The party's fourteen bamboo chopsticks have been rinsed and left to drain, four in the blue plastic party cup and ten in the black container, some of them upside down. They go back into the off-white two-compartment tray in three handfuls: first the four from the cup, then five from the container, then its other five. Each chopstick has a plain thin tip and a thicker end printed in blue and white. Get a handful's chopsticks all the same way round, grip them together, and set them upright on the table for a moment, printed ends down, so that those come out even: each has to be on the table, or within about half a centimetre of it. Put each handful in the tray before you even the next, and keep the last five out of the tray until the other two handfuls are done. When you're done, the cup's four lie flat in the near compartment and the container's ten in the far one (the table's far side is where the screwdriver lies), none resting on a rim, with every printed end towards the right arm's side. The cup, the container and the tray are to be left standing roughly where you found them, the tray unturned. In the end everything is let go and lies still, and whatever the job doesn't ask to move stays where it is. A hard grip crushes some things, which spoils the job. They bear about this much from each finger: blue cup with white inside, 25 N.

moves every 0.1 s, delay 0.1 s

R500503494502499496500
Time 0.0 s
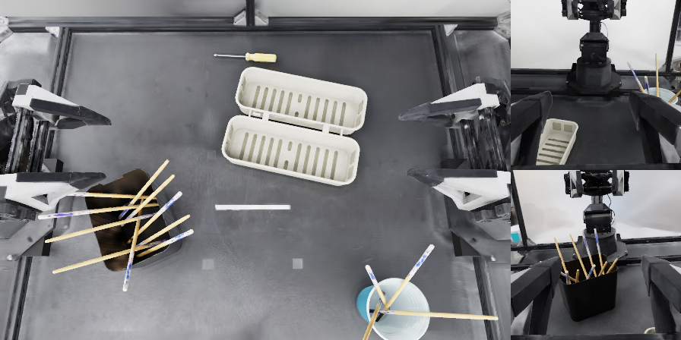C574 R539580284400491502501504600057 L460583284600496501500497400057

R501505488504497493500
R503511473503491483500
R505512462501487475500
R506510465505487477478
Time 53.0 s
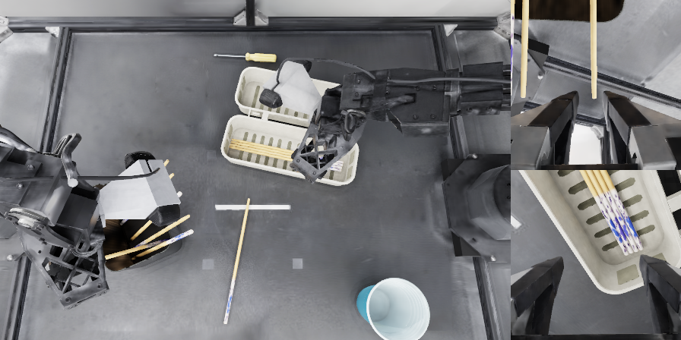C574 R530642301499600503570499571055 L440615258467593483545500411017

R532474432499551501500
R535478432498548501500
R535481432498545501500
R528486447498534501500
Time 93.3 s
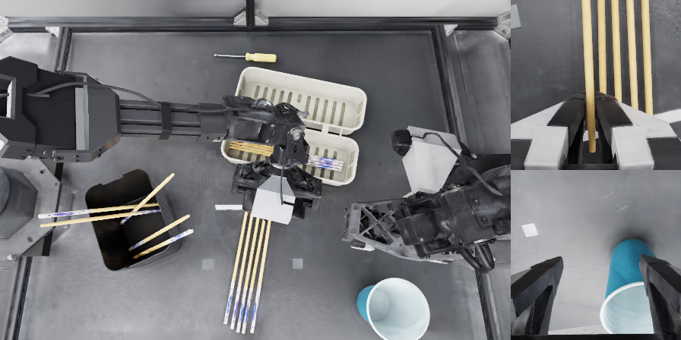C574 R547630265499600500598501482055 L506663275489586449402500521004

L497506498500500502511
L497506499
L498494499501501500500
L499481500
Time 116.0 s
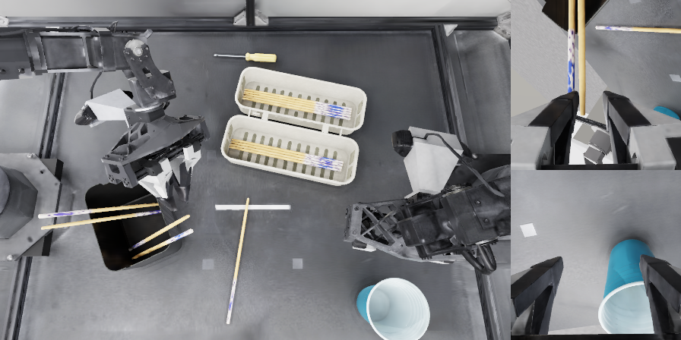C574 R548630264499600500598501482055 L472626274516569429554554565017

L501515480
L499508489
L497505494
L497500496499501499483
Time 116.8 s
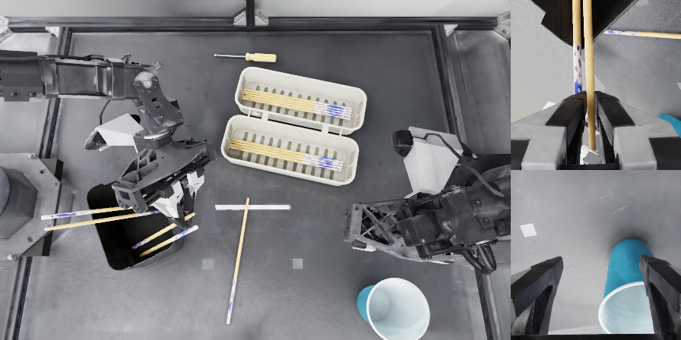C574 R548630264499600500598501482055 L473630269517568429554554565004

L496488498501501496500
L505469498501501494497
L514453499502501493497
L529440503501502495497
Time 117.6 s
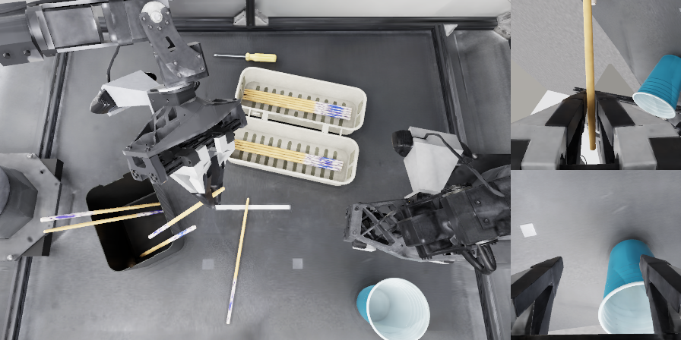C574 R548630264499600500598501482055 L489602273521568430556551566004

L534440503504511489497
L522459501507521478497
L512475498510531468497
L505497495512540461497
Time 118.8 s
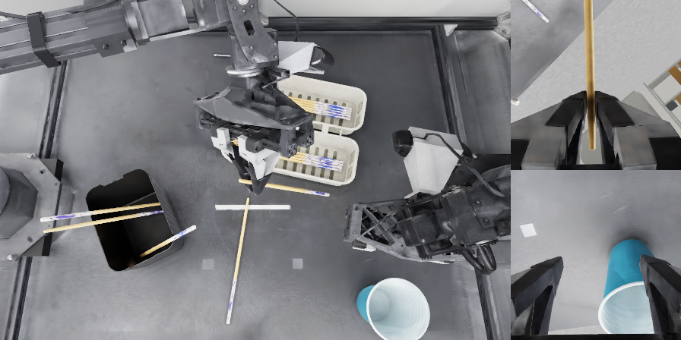C574 R548630264499600500598501482055 L500607276506571430564443448004

L494551496504550463497
L494549496503550462497
L495547496503550462497
L496546496503550462497
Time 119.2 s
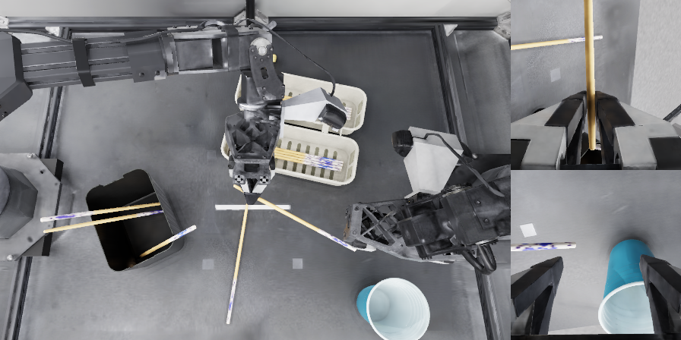C574 R548630264499600500598501482055 L498626277496574432490432427004

L496544495503551462497
L496544495503552463497
L496544495503552464497
L496543495503552466497
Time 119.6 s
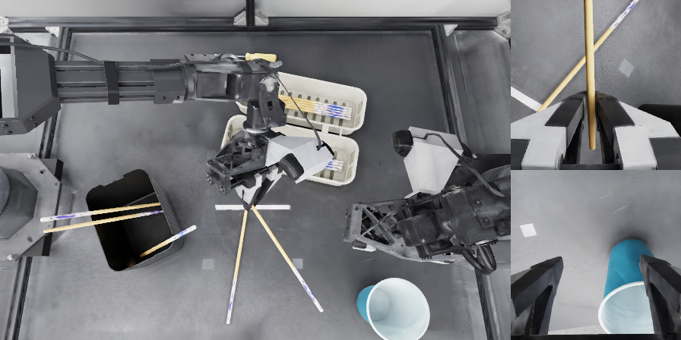C574 R548630264499600500598501482055 L497643277491579439421457456004

L496542495503551468497
L498535497503541474497
L500528499503530480497
L500521499502517489497
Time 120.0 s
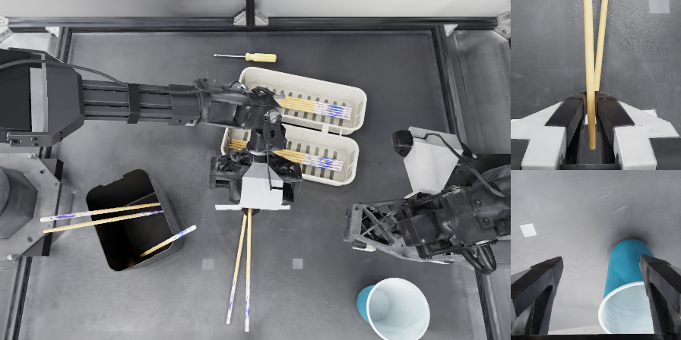C574 R548630264499600500598501482055 L497658278489584447401492509004

L498516498500508495497
L498507495500503498497
L498501495
L498498495
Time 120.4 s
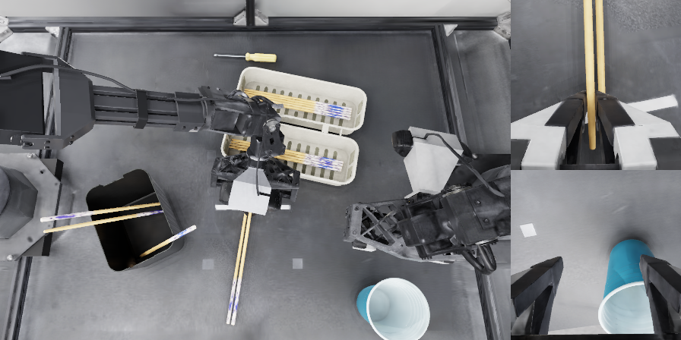C574 R548630264499600500598501482055 L497664279490586450402498518004

L498497495
L498497495
L499496495
L500495496
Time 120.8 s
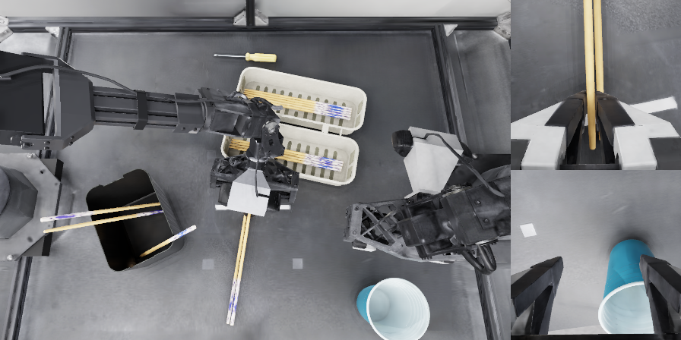C574 R548630264499600500598501482055 L496664278489586450402498518004

L500496498
L501495500
L501495500
L501496501
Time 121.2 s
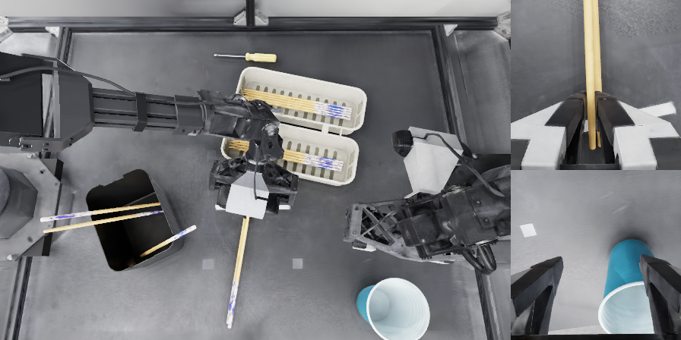C574 R548630264499600500598501482055 L496664277489586449402498519004

L501498501
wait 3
L501500500
L502500501
L502500500
L502499500
L502502500
L502505500
L502505500
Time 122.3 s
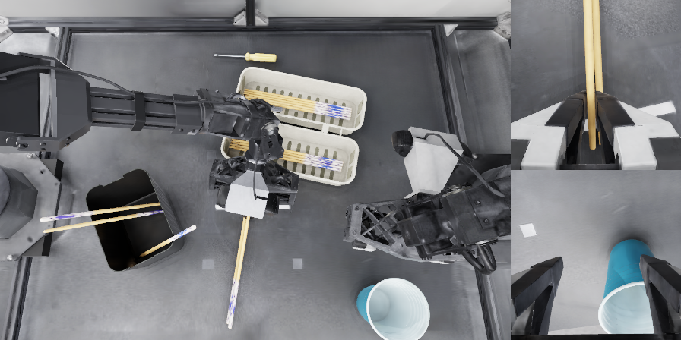C574 R548630264499600500598501482055 L496664277489586450402499519004

L502505500
L501505500499500501515
L501505500499500501515
L501505500500500501511
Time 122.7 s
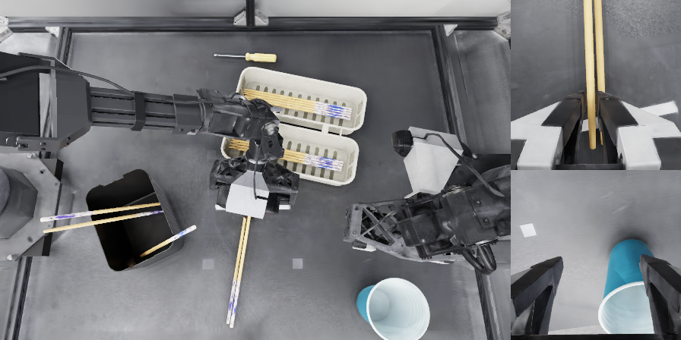C574 R548630264499600500598501482056 L497663277490586449402499519011

L501506501
L503493501501500499500
L505479501501501497500
L504456498505506494500
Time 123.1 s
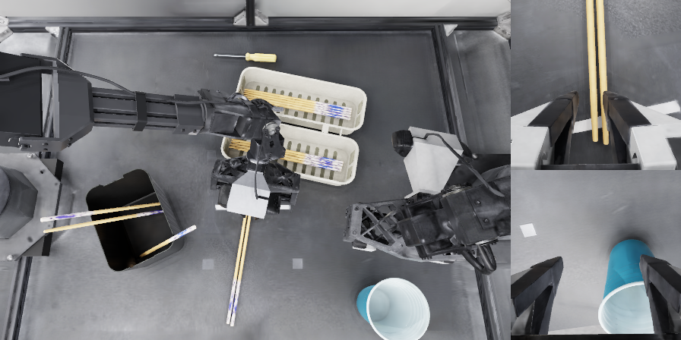C574 R548630264499600500598501482056 L497663277490586449402500519017

L502437496510510490500
L499421489517517485500
L495414484522522482500
L487414480526525480500
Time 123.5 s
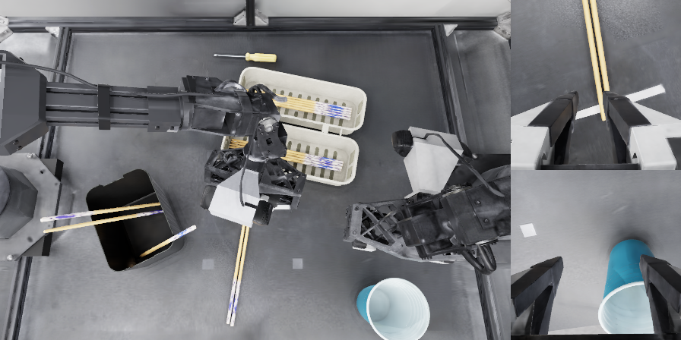C574 R548630264499600500598501482056 L497644276493593463406507534017

L480419479527526479500
L465432478529528480500
L454445477531529482500
L446476480533530488500
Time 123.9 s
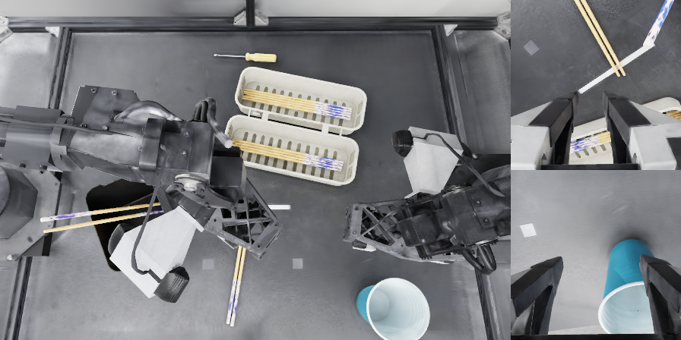C574 R548630264499600500598501482056 L489617268510599495426511566017

L442501484534531492500
L455518493528525496500
L469521500522519497500
L486515506513509498500
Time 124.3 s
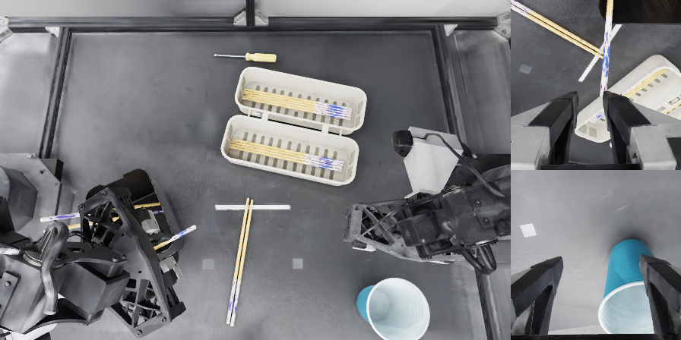C574 R548630264499600500598501482056 L471615261523595523454490588017

L495508505507503499500
L500504504503500499500
L501503503
L500503503
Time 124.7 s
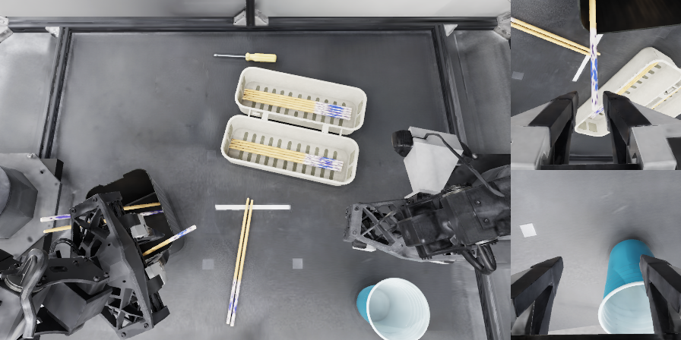C574 R548630264499600500598501482056 L468617262526592529458484589017

L500503503
L501502502
hold
hold
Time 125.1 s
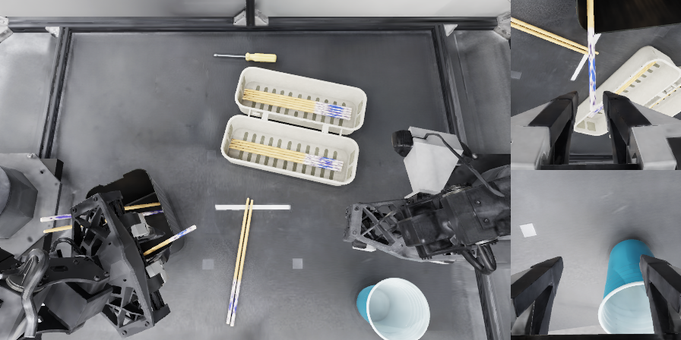C574 R548630264499600500598501482056 L468618262526592529458483589017

hold
L507513507501499501500
L514524513501498501500
L518534518501497501500
L518538520
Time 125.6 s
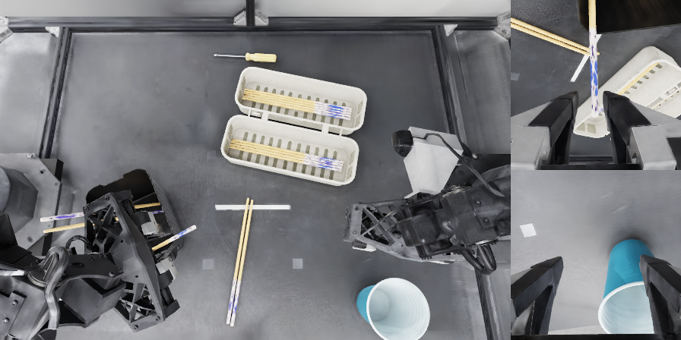C574 R548630264499600500598501482056 L471622264526592530458483589017

L512530515
L507521510
L503512505
L501507503
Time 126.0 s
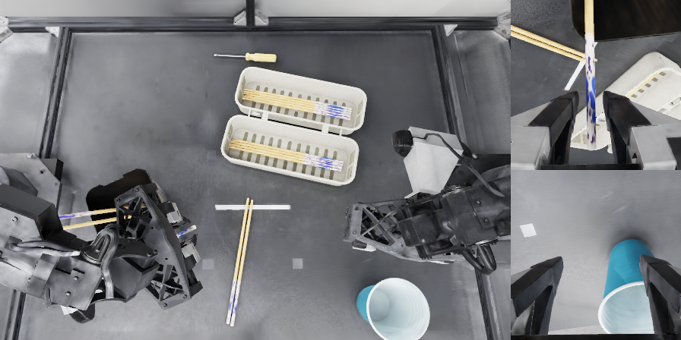C574 R548630264499600500598501482056 L475631268526592531457483588017

L500501501500500500483
L500496500500500499483
L500497500500500499494
L500497500
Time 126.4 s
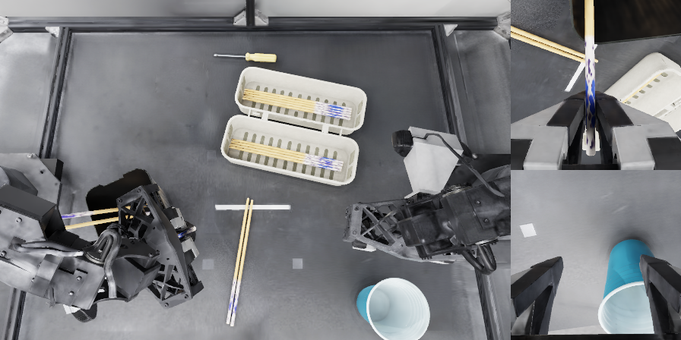C574 R548630264499600500598501482056 L475632268526592531457483588002

L499493500500500498500
L499488500500500496500
L508470502501500494499
L516455504501499493499
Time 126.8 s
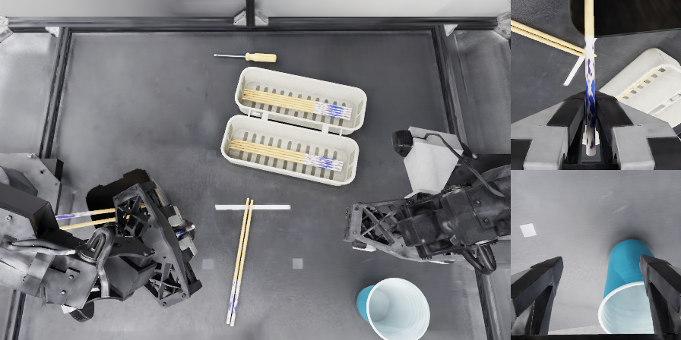C574 R548630264499600500598501482056 L475629269528591531456484588002

L529441507501499495499
L538435510501500498499
L543433515
L544431516
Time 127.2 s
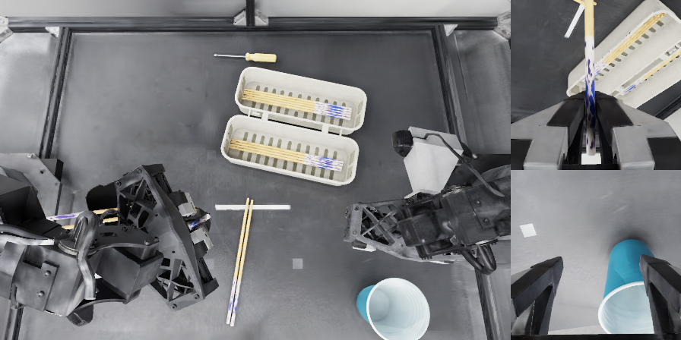C574 R548630264499600500598501482056 L485610270532589532456484588002

L540434514498494498499
L535439513497489496499
L525457507493476490499
L516472502490465485499
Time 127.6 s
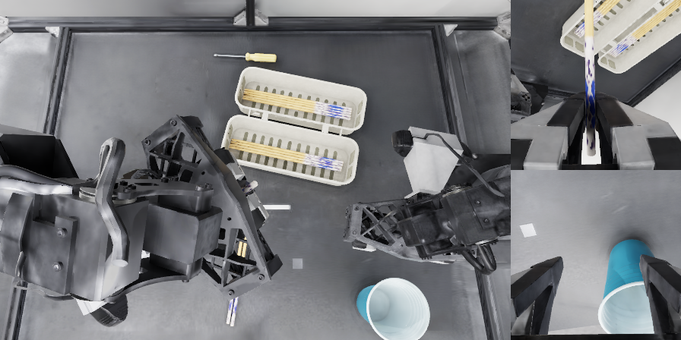C574 R548630264499600500598501482056 L498589274532589533446488583002

L509492497487454481499
L505505493486449479499
L505516484486448478499
L506524479486448478499
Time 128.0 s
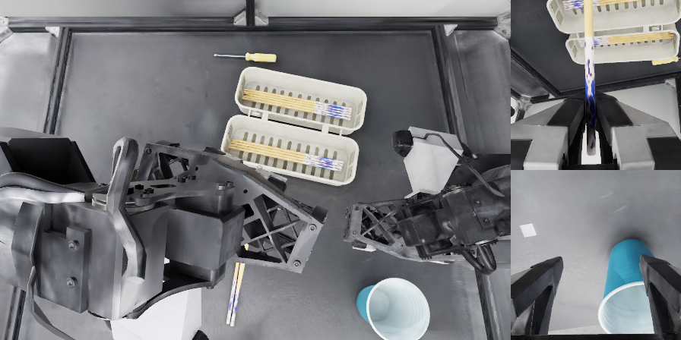C574 R548630264499600500598501482056 L502586274531587538408517537002

L505532474486449478499
L504538472486449478499
L502542471487450478499
L500546470487450478499
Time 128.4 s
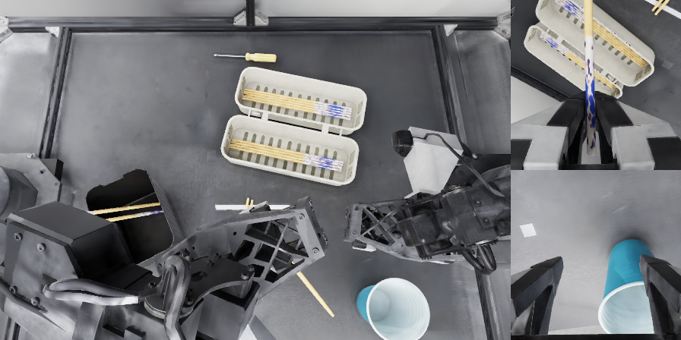C574 R548630264499600500598501482056 L503598265528586543417544466002

L498549468488450478499
L496551469489450478499
L493554470489450478499
L491556470490450478499
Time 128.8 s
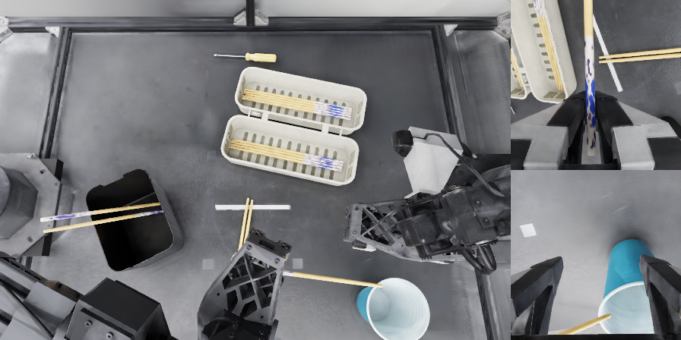C574 R548630264499600500598501482056 L502617254522586546472551419002

L490556473491449477499
L488556475491448477499
L488552479492448476499
L488550482494448476499
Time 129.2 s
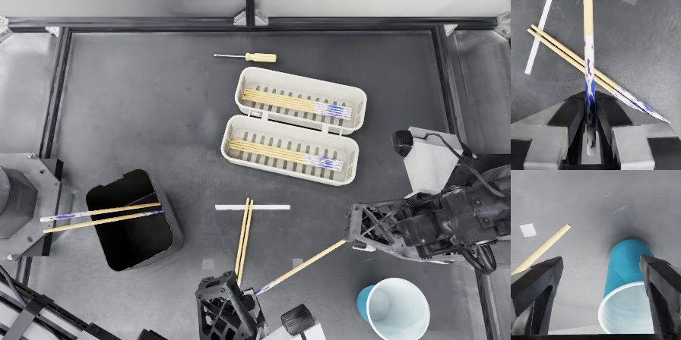C574 R548630264499600500598501482056 L498638245516586549545538419002

L489547485495449476499
L488546487496450476499
L492538489497461480499
L495530493498472485499
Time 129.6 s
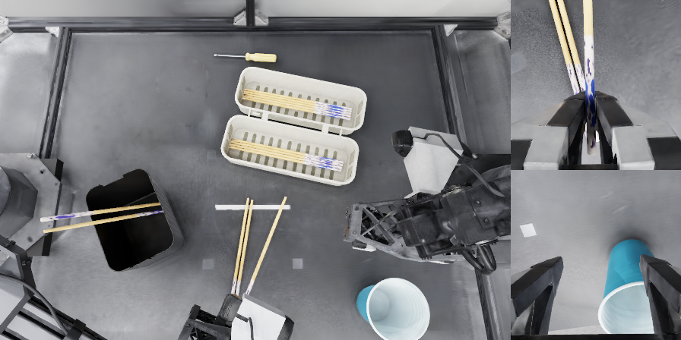C574 R548630264499600500598501482056 L494655240510585551593510465002

L498520495499486492499
L499515498499495497499
L500507499
L499502500
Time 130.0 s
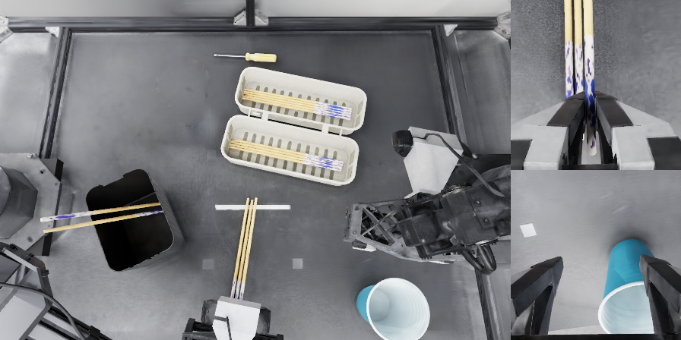C574 R548630264499600500598501482056 L493663239508585551599500483002

hold
L500497500
L500497500
L500498500
L500498500
L500498500
L500498500
L500498500
L500498500
L500498499
L501497499
L501498500
L501498500
L501498500
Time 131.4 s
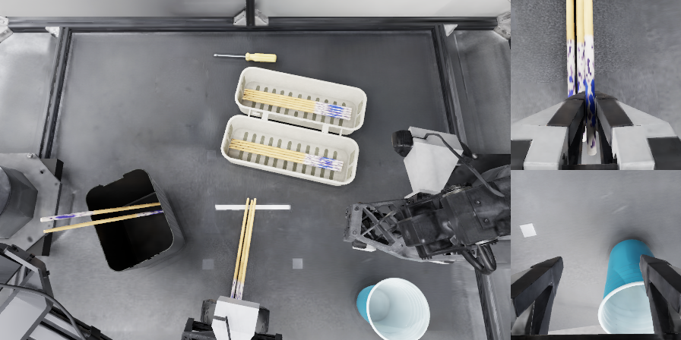C574 R548630264499600500598501482056 L493664239508585552599501483002

hold
L501498499
L501499500
L503497498
L505496496499500498499
L505496496
L504498497
L502503498500500500499
L499508500
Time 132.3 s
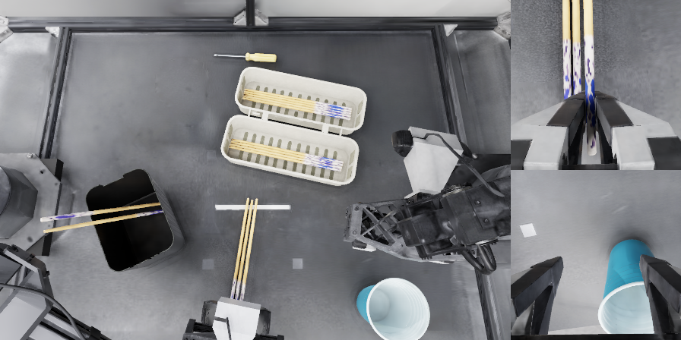C574 R548630264499600500598501482056 L494663238509585551599500483002

L499508500
L498508500
L498507501501500501516
L498507501501500501516
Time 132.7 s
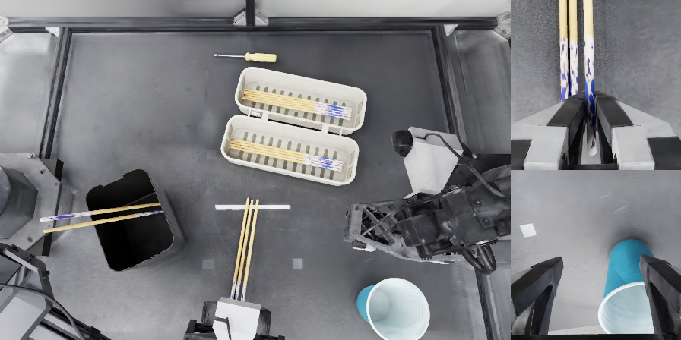C574 R548630264499600500598501482056 L494663238510586551599499483004

L498507501501500501511
L497507501
L499495502
L501483504499500500500
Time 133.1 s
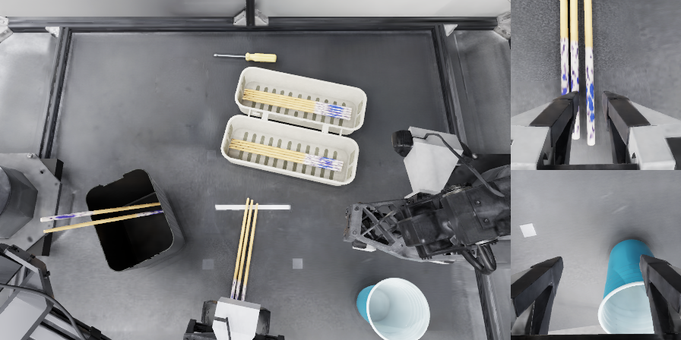C574 R548630264499600500598501482056 L494663238510585551599499483017

L495466510493501503500
L489450515488502505500
L477440529479502509500
L467440540474503511500
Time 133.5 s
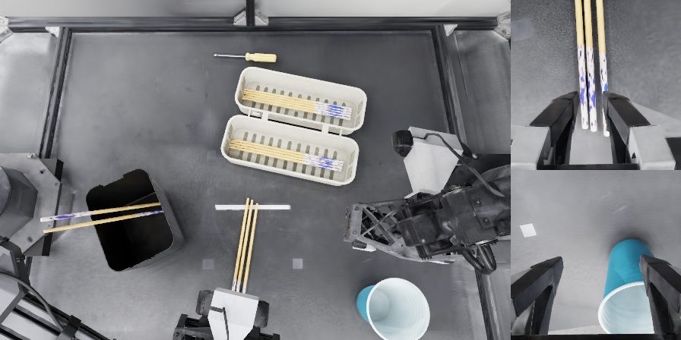C574 R548630264499600500598501482056 L490654240506590543598504479017

L459445547469503510500
L455449547468503508500
L450455546467503504500
L447460545467503501500
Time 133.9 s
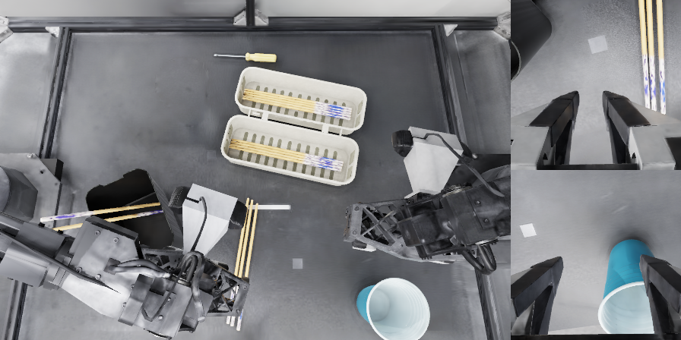C574 R548630264499600500598501482056 L475635256494599510595508470017

L445466544467502496500
L443471543468501494500
L444477538470499490500
L445482534472498488500
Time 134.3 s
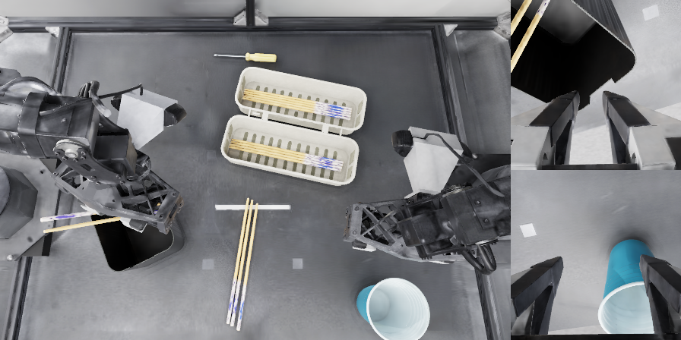C574 R548630264499600500598501482056 L455622272498596472593491463017

L449490526474496486500
L453494520476495485500
L459501510478494485500
L464507505479494486500
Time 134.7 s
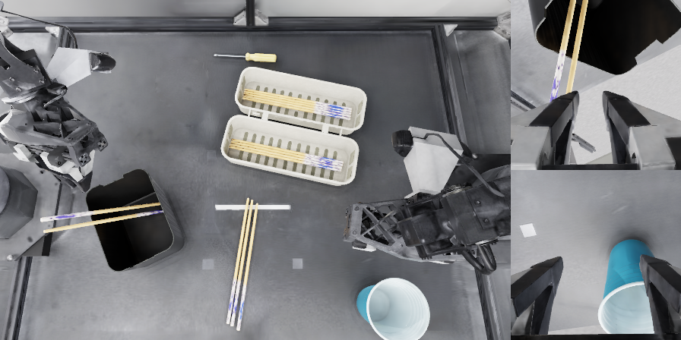C574 R548630264499600500598501482056 L436618282514583446589465470017

L475507500483495489500
L484505499486495491500
L494502498491497495500
L500500499494498498500
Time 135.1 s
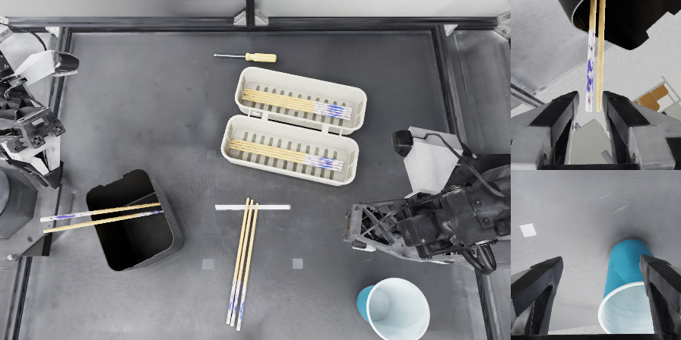C574 R548630264499600500598501482056 L426621283526571434585451481017

L503499500497499499500
L503500500497499499500
L503500500497499499500
L504500500497499499500
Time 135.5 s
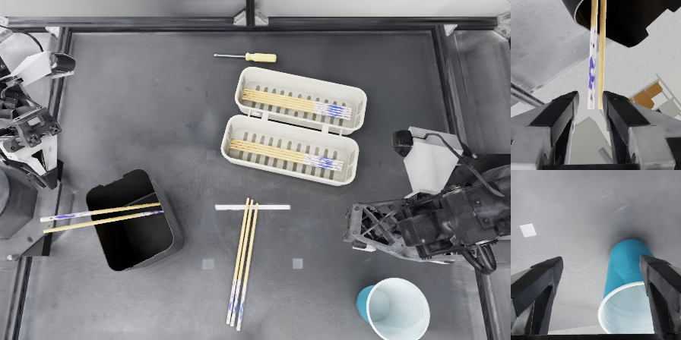C574 R548630264499600500598501482056 L426620282527569433585450482017

L503500501
L502500501
hold
hold
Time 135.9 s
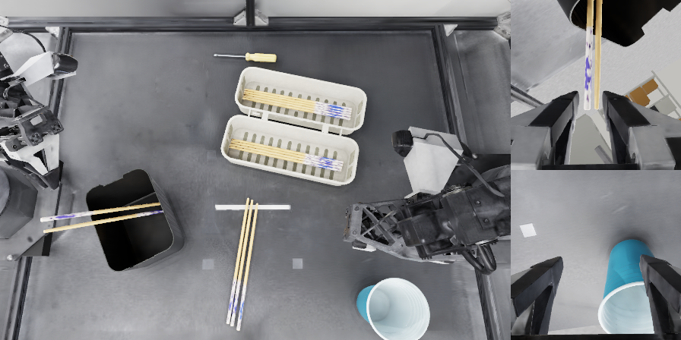C574 R548630264499600500598501482056 L426620282528568432584449484017

hold
L501505490500501498500
L501511479501503497500
L504518471502503496500
L506522467502504497500
